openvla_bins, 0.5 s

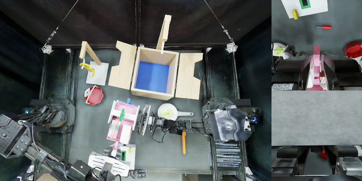R -49 122 717, -96 -26 -9, 24 -96 17, 22. L -85 243 616, 10 -18 98, -97 -24 5, 11. Camera 881, -2 -17 -98

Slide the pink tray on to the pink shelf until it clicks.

128 128 128 128 128 128 0 137 89 136 128 128 128 0
